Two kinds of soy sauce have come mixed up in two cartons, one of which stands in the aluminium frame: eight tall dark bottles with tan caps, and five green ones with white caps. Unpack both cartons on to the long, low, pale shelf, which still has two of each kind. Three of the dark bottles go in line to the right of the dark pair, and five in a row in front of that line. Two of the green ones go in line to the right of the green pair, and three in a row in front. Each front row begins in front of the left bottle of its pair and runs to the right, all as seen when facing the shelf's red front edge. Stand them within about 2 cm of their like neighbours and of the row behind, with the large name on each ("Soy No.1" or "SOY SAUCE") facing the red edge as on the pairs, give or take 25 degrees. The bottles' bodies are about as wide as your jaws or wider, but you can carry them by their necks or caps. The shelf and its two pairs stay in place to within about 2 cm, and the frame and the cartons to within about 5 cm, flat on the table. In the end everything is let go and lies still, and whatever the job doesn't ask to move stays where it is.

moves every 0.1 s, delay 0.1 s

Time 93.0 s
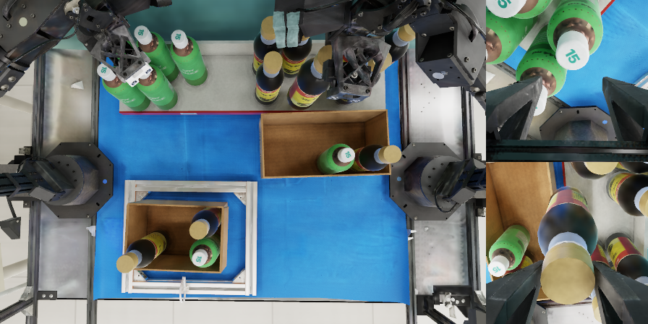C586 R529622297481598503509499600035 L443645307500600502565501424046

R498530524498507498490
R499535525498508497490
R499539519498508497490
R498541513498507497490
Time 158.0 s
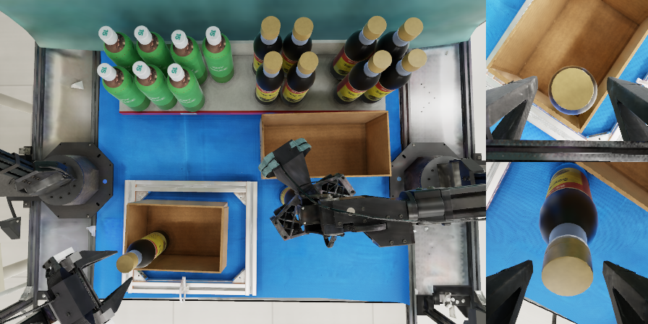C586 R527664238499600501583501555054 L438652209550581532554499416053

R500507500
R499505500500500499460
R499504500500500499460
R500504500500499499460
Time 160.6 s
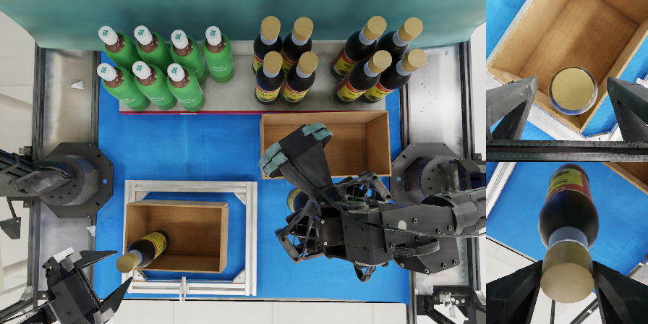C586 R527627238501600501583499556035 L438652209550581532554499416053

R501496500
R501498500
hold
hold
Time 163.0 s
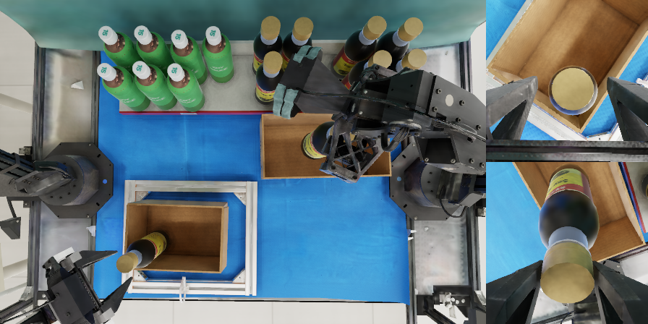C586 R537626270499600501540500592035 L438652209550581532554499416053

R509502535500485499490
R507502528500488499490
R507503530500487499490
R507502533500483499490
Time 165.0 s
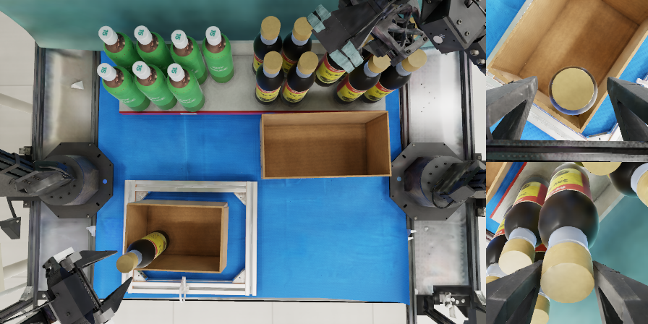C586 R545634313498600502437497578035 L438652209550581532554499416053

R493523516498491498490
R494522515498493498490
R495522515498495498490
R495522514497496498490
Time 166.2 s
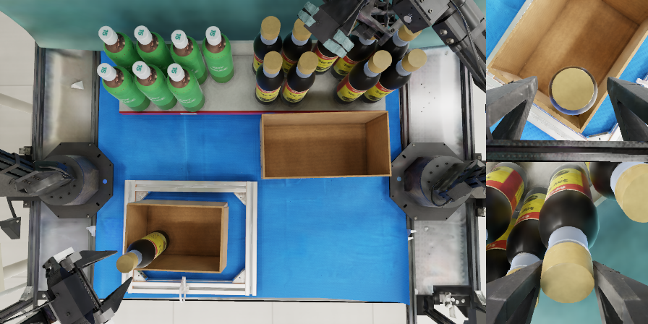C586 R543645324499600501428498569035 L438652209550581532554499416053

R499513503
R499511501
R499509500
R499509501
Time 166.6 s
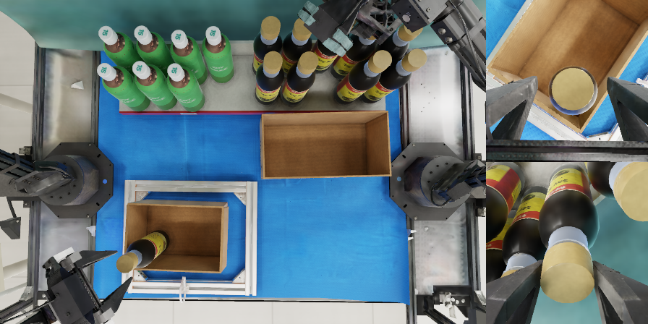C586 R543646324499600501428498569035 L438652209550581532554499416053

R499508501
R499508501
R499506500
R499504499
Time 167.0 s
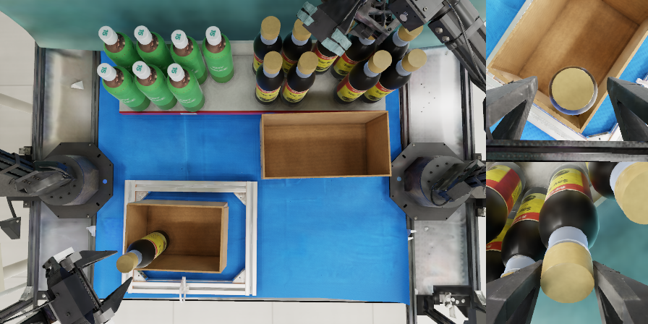C586 R543648325500600500427500569035 L438652209550581532554499416053

R499502499
hold
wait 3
R500506500 L500511500
R500511500 L500521499
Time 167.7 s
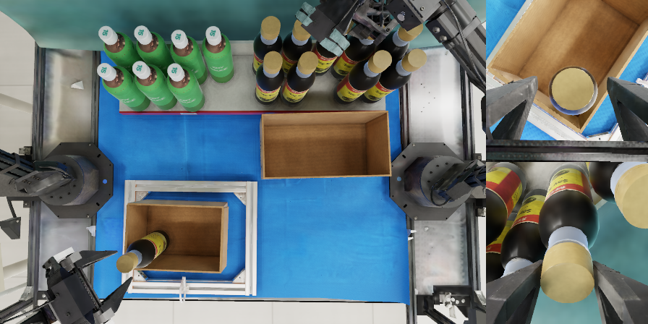C586 R543649325500600499427501569035 L438652209550581532554500416053

R500512501 L500527499
R500509500 L500527499
R500505500 L500522499
R500504500 L500516500
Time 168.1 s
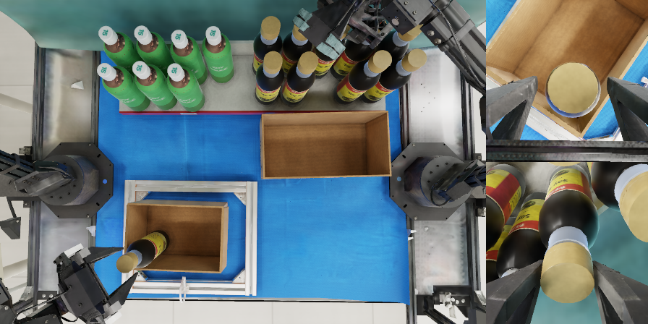C586 R543653325501600499427501569035 L438660209550581532555499416053

R500503500501499501520 L500509500500500500460
R500503500501499501520 L500504500500500500460
R500503500500500500517 L501502500500500500460
L501502500500500500466
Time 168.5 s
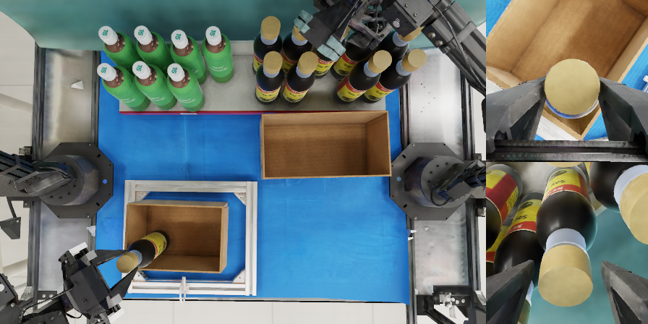C586 R543654325499600500427500568053 L438663209550581531554499416035

L500502501500500500466
L500502501500500500466
hold
R501487499 L500497500
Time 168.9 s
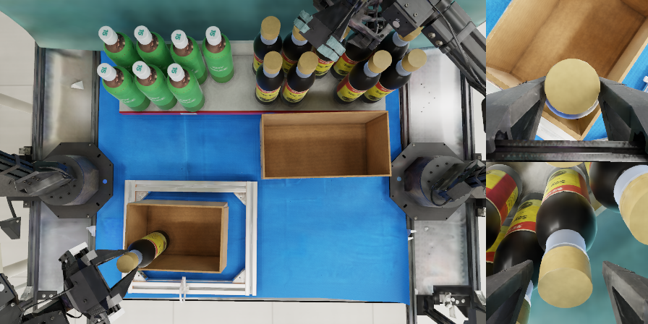C586 R543654325500600500427500568054 L438663209550581531554499416035

R500474499 L500492501
R499462500 L500478501
R499459501 L499464500
R499468501 L501452500
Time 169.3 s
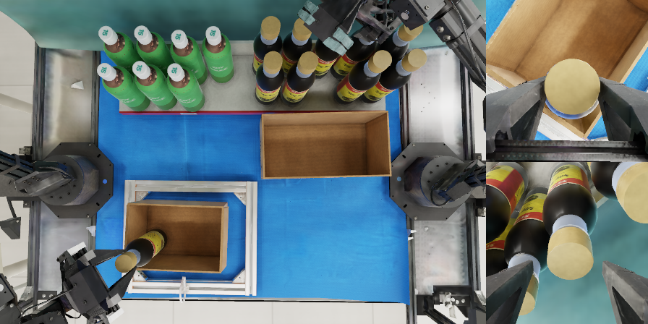C586 R543645324500600500427500568054 L437662209549581533554502416035

R499478502 L502447499498499498490
R499486502 L503451500497499498490
R498493503 L502451501497499497490
R498498503 L502451501497500497490
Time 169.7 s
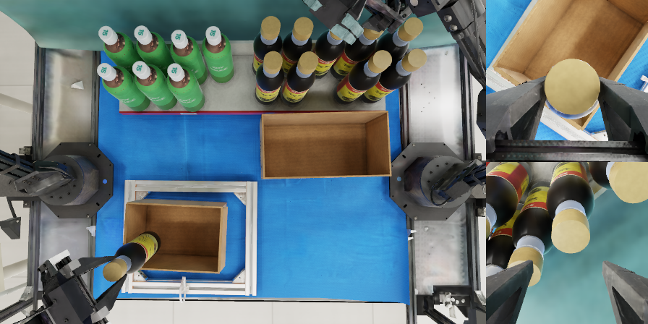C586 R543636324500600499427500568054 L437649209548581534554503416035

R498500503 L502453501497500497490
R498501503 L503464502497499497490
R499501502 L503469502497499497490
R499502502 L503471502498500497490
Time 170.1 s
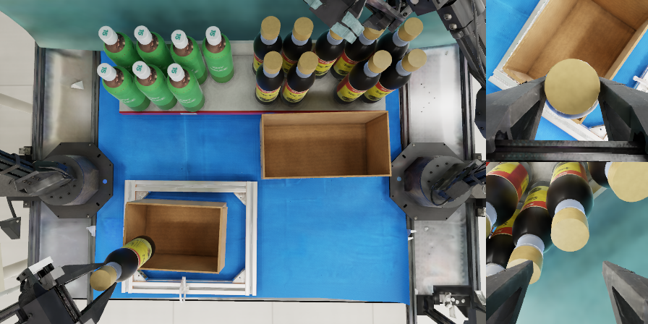C586 R543636324500600499427500568054 L437638208548582533554502416035

R499501502 L503472501498500497490
L503475501499500497490
L503478501499500497490
L503480501498500497490
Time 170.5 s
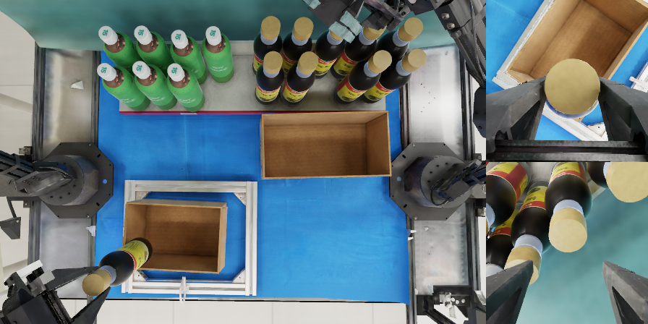C586 R543636324500600499427500568054 L437632209548581533554502416035

L503481501498499497490
L503481501498500497490
L502481501
L503483502
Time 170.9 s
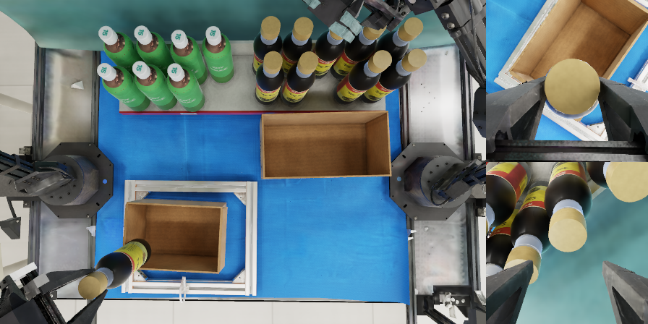C586 R543636325500600499427500568054 L437629209548581533554502416035

L503486501
L503489501
L502489501
L502489502
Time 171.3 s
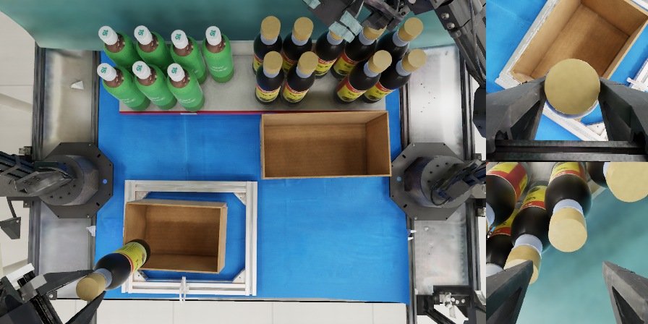C586 R543636325500600499427500568054 L437628209548581533554502416035

L502489502
L502492501
L501495501
L500497501
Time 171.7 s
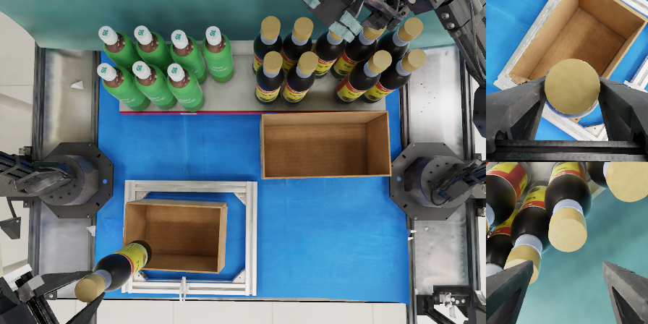C586 R543636325500600499427500568054 L437626209550581532554500416035

L500498501
hold
hold
hold
hold
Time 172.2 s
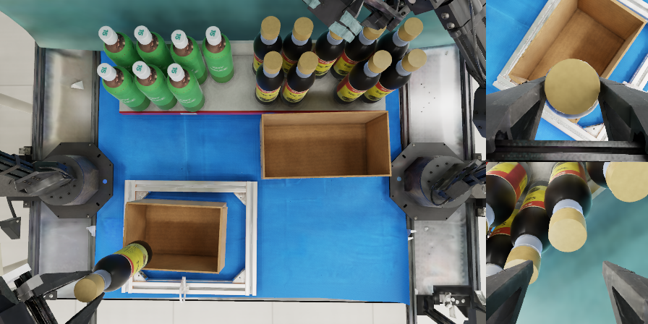C586 R543636325500600499427500568054 L437625209550581532554499416035

hold
R502499495 L507498502500501501490
R503500491 L515497503500503501490
R506499483500501499500 L527495505500505500490
R508496476 L535495507500506500490
R509497470501501499500 L541495507500507499490
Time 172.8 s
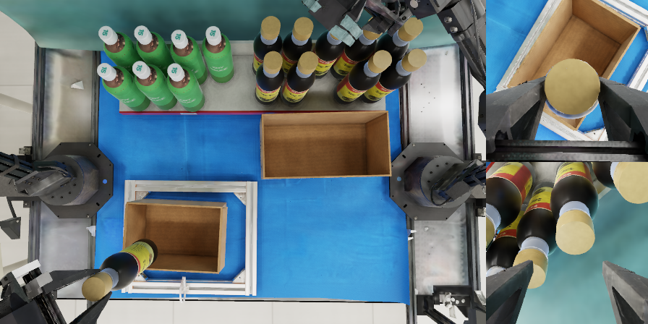C586 R544637322501600499428501570054 L443623210552581529549500413035

R509497468 L542496507500508500490
R508498474 L534498505500506500490
R509498473500500499500 L535499505500506500490
R510500471500501499500 L537499505500508500490
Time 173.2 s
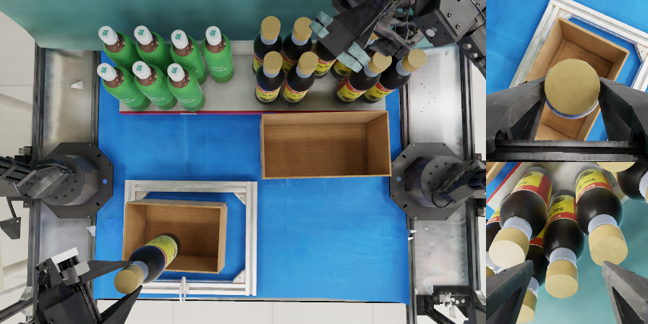C586 R548636313502600500430501571054 L457621214554580524540501408035

R510500470 L539499506499508500490
R510500469500501500500 L541499507499509499490
R511502468 L542500507499510499490
R511502467500501499500 L541500507499510499490
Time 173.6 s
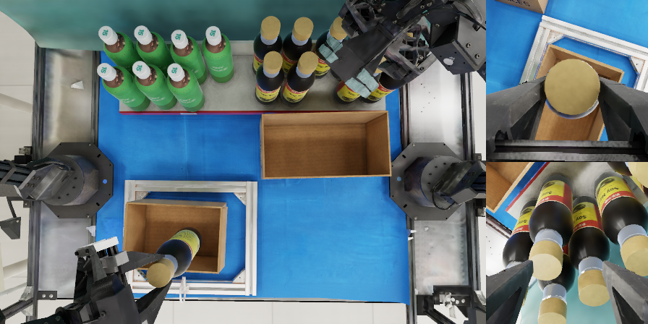C586 R551636304502600500432501573054 L468621216556580519530501405035

R511503465 L542502508499510499490
R512503464500500499500 L542503508498511500490
R512504466501500499500 L542503508498511499490
R513504466501500500500 L541506509498510499490
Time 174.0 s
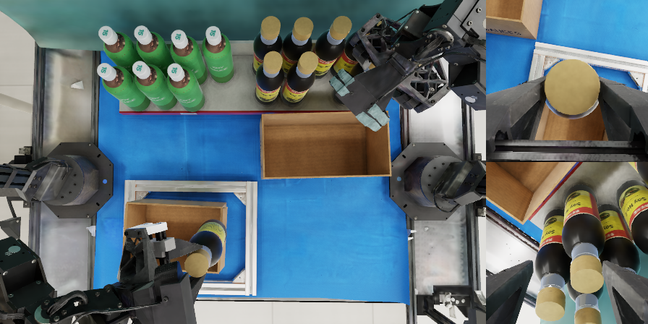C586 R555636291502600501433501575054 L484623220558581511515503401035

R513505465500501500500 L541507508497511498490
R513505466 L539508508497511499490
R512506465 L539509509497511498490
R513507464500500500500 L538511509497512498490
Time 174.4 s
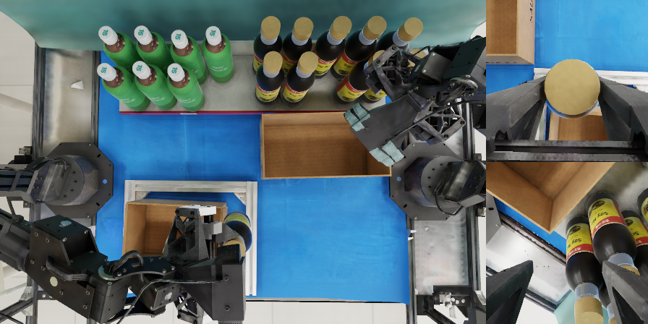C586 R560636280501600502435499576054 L497627224558581503500503400035

R512507466 L535510508497511498490
R512507467 L534512509496510498490
R512507467499499499500 L533514508496511498490
R511507471 L530513507496510498490
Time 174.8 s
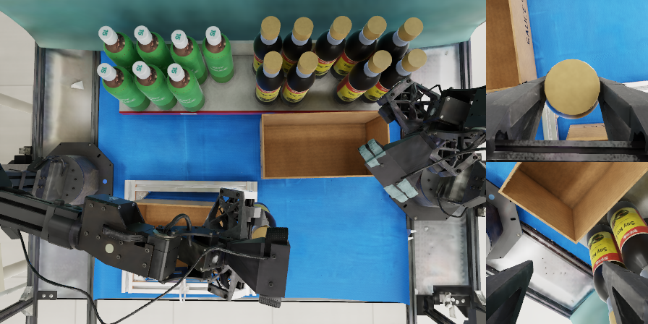C586 R564637269499600502436498577054 L507633227557582495487503401035

R511508471499499499500 L529516509496509497490
R511509470499499499500 L529517508496510497490
R509508473 L525515507496508497490
R509508474498499499500 L523516507496508497490
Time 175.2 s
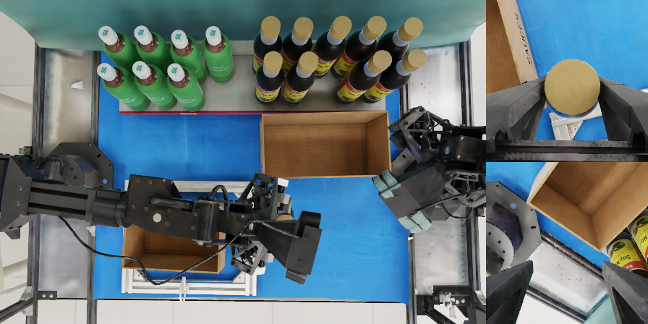C586 R568638259498600502437497577054 L516642231555583488474503403035

R509508475 L522516506496509497490
R507508479 L519512504496507497490
R506507482 L516509505496505497490
R505507485 L515506504495504496490
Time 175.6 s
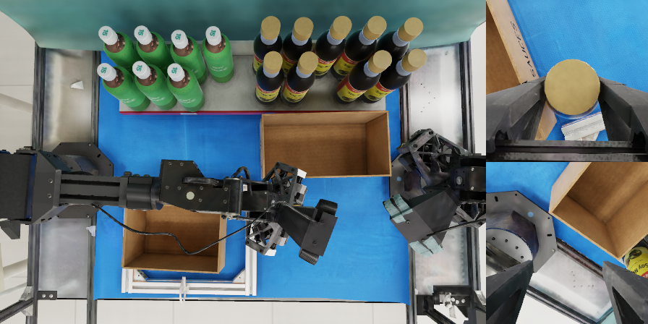C586 R571639252497600501437498578054 L522651234553583482464503407035

R504507487 L513506502495503496490
R503507489499499498500 L511502502495502496490
R502506491 L509501501496502497490
R501506493 L507500500496501497490
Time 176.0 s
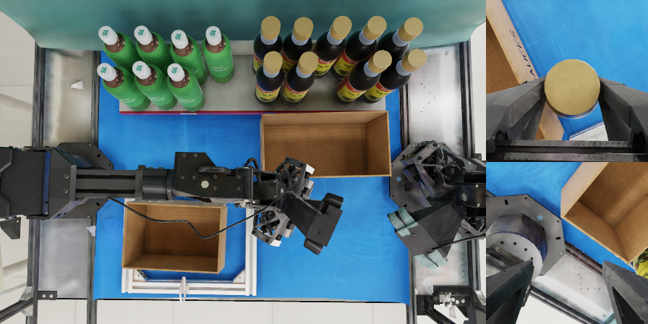C586 R572639248497600500437498578054 L525657236552583479459503409035

R501506494 L506499499496500497490
R501506495 L506497499496500496490
R500506495 L505499499496501497490
R500506495 L504500500496500498490
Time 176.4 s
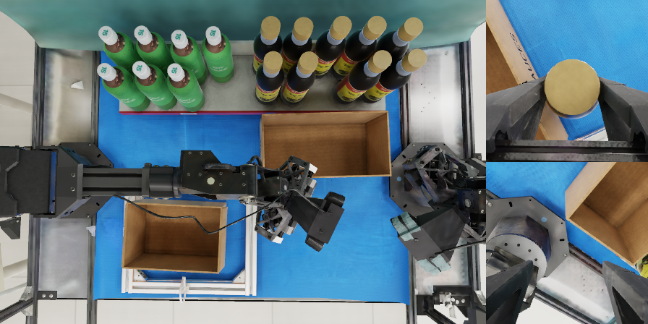C586 R573639246497600500437498578054 L527659236553582478456503410035

R500506496 L503500500496500499490
R500506497 L502497499495499498490
R499506498 L501495498495499498490
R499505498 L501493498496499498490
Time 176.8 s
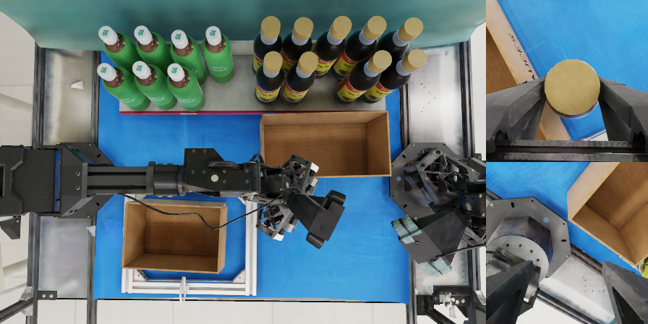C586 R573640245497600500437498578054 L528661237552582477455503411035

R499505499 L501492498496499498490
R499505499 L501493498496499498490
R499504499 L501493498497499498490
R499503499 L500495499
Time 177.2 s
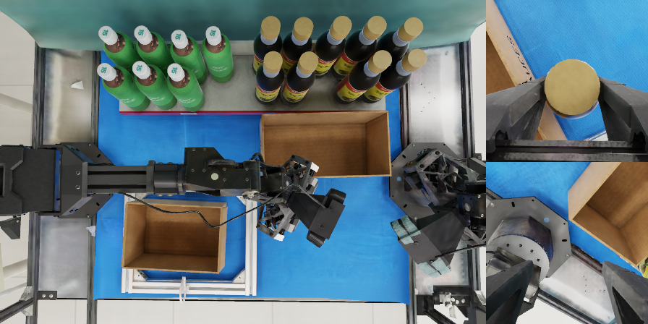C586 R573640245498600500437499577054 L528660236553581475456501410035

R499503499 L500495500
L499495500
L499495500
L500495501
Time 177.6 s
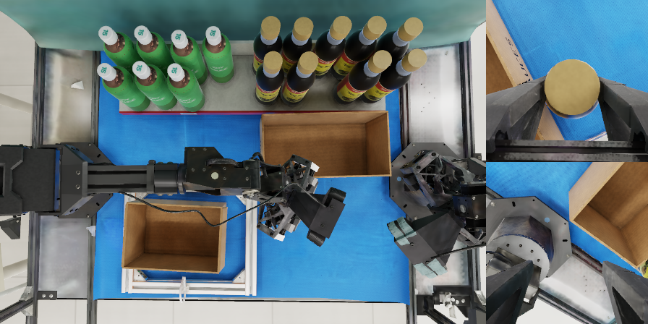C586 R573641245499600500436499577054 L528660236553581475456500410035

L499495500
L500495500
L499495500
L500496500
L500498500
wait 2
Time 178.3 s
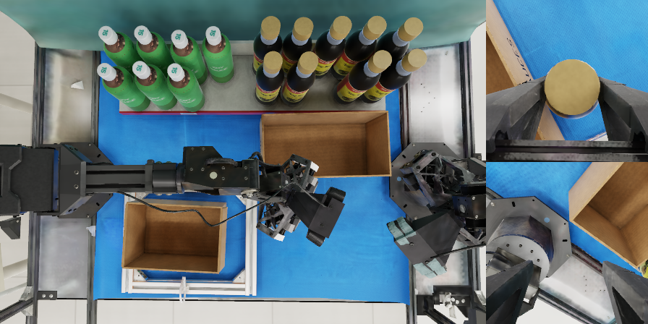C586 R573641245499600500436499577054 L528660236553581475456501410035

L501506499
L501513500
L500517499
L499517499
L500514499
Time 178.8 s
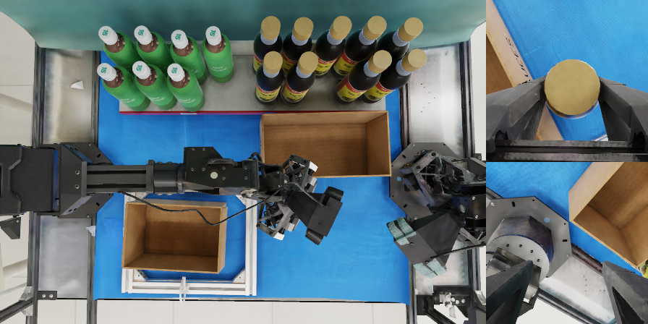C586 R573641245499600500436499577054 L528663236554580475457501410035

L500511499
L500509499500500501520
L500508499500501501520
L499508499500501501517
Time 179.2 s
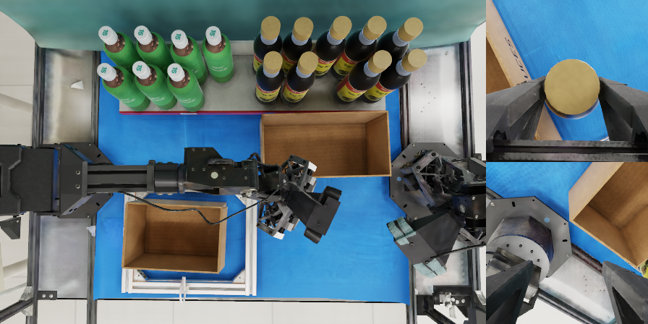C586 R573641245499600500436499577054 L528663236555579474457501410043

L499513500
L498516501501500504500
L498518501501500504500
L498517500501500504500
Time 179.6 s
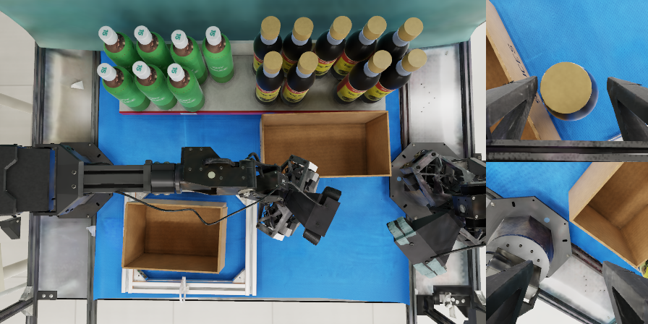C586 R573641245499600500436499577054 L528662236556578474457501410053

L499500500501500503500
L499483499
L501468499
L502459499
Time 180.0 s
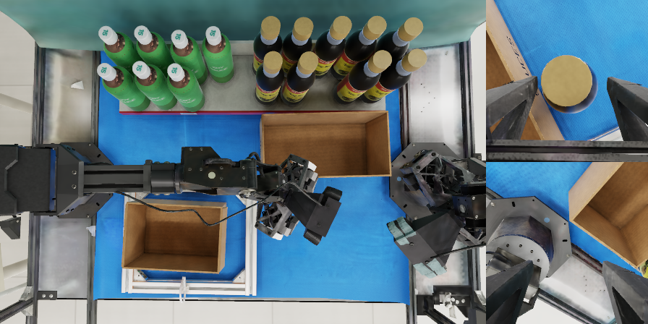C586 R573641245499600500436499577054 L527660236554580475457501410053

L501464499
L501473499
R494500499500499500500 L493484501500500501500
R489499498500498501500 L485491504501501503500
